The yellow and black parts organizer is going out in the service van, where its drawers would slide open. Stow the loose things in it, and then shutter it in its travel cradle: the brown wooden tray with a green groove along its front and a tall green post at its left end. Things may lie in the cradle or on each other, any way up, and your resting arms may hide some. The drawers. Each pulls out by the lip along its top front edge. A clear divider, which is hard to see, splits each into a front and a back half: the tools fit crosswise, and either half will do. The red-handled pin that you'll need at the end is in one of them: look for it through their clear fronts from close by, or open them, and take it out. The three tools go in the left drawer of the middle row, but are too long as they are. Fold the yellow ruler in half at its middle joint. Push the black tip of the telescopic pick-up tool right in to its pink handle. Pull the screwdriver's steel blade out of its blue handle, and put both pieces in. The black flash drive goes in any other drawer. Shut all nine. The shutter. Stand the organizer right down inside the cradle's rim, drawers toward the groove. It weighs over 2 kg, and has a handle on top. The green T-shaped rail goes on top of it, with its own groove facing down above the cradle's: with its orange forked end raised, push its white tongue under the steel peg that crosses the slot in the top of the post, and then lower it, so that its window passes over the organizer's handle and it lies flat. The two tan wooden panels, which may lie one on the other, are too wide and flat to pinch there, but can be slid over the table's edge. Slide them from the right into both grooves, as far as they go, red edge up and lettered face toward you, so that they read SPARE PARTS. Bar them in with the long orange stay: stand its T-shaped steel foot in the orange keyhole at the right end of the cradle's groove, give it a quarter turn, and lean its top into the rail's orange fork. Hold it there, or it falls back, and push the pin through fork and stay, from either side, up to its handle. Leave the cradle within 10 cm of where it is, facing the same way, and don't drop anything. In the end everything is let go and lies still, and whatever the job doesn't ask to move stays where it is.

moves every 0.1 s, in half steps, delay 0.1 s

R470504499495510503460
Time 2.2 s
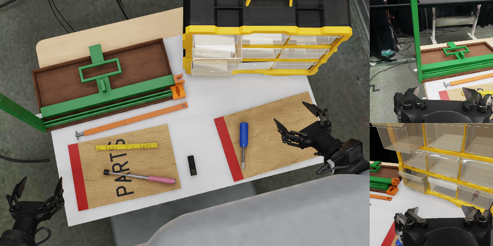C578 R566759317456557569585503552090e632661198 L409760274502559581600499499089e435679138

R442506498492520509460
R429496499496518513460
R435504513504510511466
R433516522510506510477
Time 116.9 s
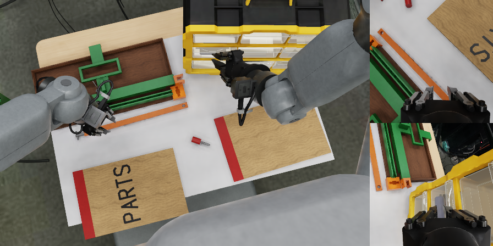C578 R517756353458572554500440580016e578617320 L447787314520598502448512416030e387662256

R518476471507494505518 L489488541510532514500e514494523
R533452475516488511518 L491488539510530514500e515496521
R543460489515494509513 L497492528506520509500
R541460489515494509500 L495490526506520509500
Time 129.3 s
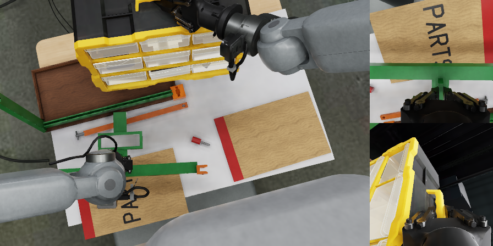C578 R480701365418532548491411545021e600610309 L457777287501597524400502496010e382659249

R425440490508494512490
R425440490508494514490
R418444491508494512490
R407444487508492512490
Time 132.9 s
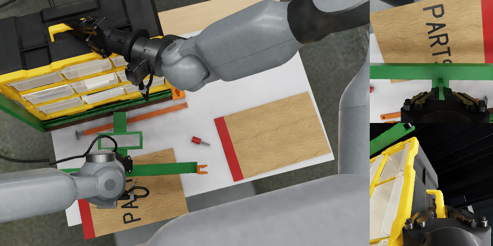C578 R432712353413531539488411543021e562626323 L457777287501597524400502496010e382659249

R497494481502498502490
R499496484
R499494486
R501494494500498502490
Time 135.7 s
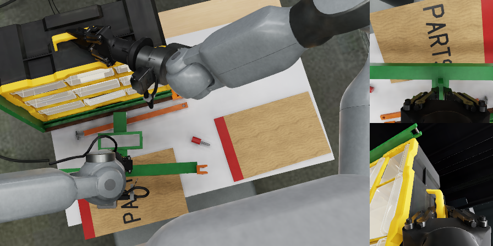C578 R434714349413531538487411543025e564627323 L457777287501597524400502496010e382659249

R499500496
R499502494
R499502494
R499502494
R517494487
R534486480
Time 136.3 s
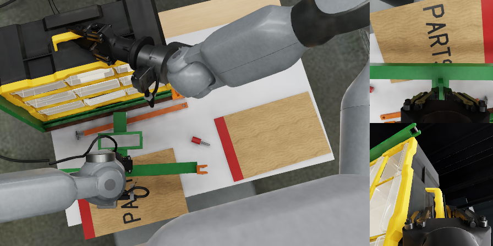C578 R435714349413531538487411544030e565627323 L457777287501597524400502496010e382659249

R547480478
R551478477
R547460478
R538440482
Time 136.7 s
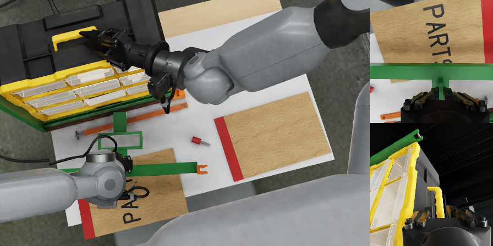C578 R442711345413531538487411544031e571624322 L457777287501597524400502496010e382659249

R518452491
R524490478497502495509
R538522458490504490509
R545526445488502490506
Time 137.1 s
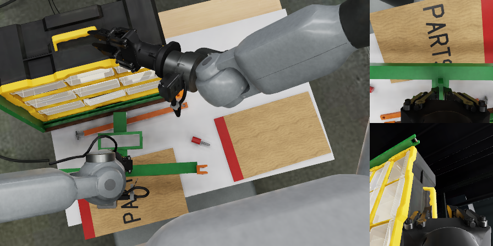C578 R450705341414534538486412546036e579617320 L457777287501597524400502496010e382659249

R533516461491500492500
R533518463489502492500
R540522458488504490500
R546528447488504488500e514482492
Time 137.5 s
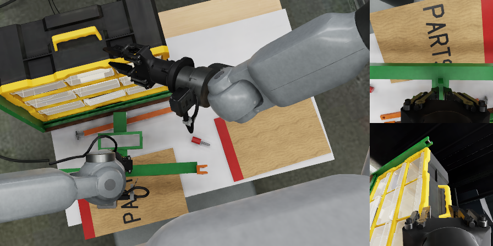C578 R457710334417542537481417552039e583615318 L457777287501597524400502496010e382659249

R531516463491502492500e507486493
R531518461491500492500
R542524459488502490500
R547532452486504487500
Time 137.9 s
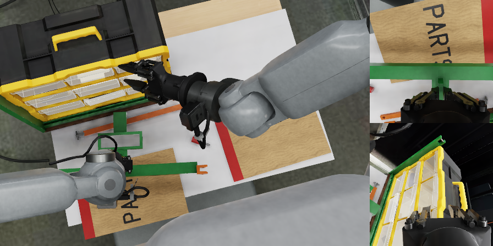C578 R464715326421550536477422558039e585613317 L457777287501597524400502496010e382659249

R532518467491504492500
R532524467489502492500
R543534465486504487500
R550538462484504485500
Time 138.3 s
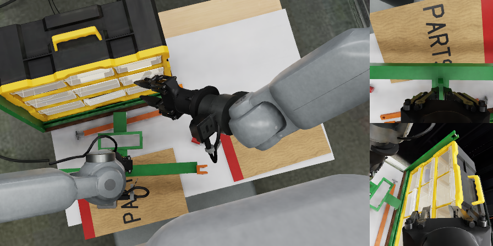C578 R474722318428561533472431566039e589613316 L457777287501597524400502496010e382659249

R531524473489502492500
R534530482490504490500
R542544481486504487500
R547548478484504485500
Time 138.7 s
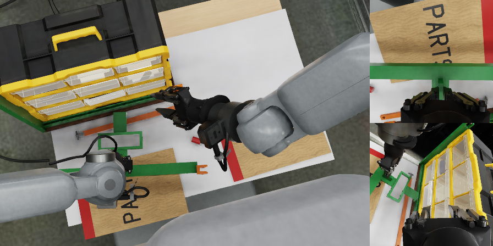C578 R482729313434570529468440573039e591612315 L457777287501597524400502496010e382659249

R534534490490504490500
R532534494490504490500
R541546489486504487500
R547552486484504485500
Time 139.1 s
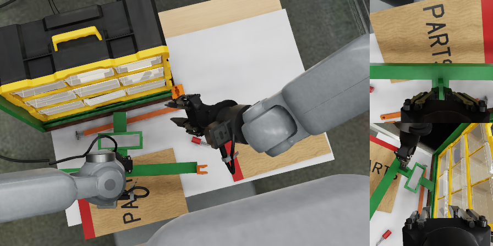C578 R490738310442578524466450579039e592613314 L457777287501597524400502496010e382659249

R534538490488504490500
R534536492490504490500
R543546487486506487500e487500506
R550554485482506485500e484502507
